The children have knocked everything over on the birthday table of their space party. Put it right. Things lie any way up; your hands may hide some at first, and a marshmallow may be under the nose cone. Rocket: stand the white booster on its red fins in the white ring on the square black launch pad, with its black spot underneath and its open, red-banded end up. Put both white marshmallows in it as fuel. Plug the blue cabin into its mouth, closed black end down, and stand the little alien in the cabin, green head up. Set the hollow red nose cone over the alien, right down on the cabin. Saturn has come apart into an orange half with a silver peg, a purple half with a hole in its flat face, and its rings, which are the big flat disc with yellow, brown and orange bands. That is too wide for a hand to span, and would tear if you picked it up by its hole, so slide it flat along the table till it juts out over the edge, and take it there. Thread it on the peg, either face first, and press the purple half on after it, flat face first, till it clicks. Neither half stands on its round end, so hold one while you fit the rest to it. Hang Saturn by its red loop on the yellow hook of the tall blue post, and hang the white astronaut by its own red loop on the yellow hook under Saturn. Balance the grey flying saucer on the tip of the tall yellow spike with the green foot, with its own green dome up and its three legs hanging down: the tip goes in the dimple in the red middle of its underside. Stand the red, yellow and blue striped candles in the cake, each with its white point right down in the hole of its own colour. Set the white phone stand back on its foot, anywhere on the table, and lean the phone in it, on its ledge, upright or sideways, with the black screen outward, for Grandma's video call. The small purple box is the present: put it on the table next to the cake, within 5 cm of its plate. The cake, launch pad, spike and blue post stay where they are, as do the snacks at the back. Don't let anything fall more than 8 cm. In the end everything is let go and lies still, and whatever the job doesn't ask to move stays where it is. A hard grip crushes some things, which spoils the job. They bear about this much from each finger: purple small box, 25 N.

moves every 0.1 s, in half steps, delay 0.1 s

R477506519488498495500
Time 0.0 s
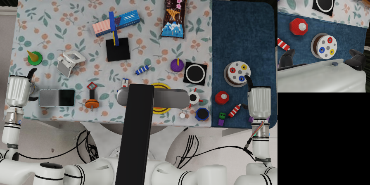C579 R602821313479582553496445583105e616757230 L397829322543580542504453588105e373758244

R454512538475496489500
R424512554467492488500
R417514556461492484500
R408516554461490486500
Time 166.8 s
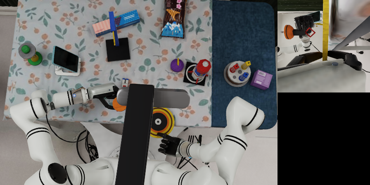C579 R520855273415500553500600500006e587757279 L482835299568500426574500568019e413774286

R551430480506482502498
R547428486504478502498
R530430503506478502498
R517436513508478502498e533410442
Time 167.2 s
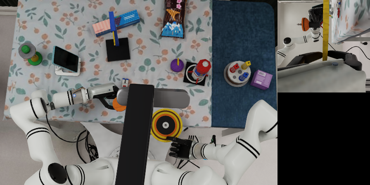C579 R528843269410498543498600500006e595742273 L482835299568500426574500568019e413774286

R501436520506478504498e514420457
R499440522508478500498
R473432529512472501498
R450424536508474504498
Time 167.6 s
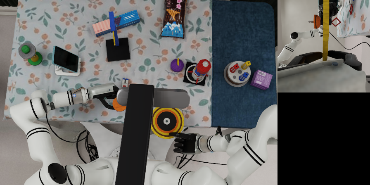C579 R528830273405497531497600501006e591724269 L482835299568500426574500568019e413774286

R424420536508474504498
R409420532508476504498
R395426527506478504498
R389434525506478504498
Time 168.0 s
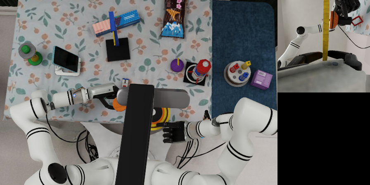C579 R513817280402494519495600503006e573711272 L482835299568500426574500568019e413774286

R395452525504478504498
R403468523504480504498
R427490519504484502498
R445500517502490504498
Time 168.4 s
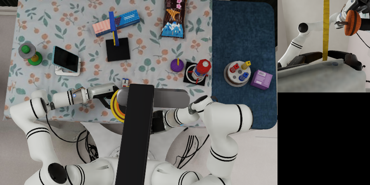C579 R492809286400492506493600505006e554705272 L482835299568500426574500568019e413774286

R469510511
R484512505e480514511
R494506502e486506505
R498500502
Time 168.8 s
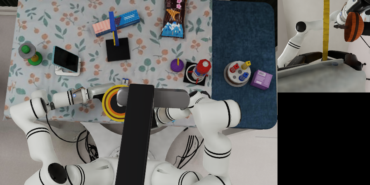C579 R488811287400492504492600505006e550707274 L482835299568500426574500568019e413774286

R496496500
R498496500
hold
R498496500
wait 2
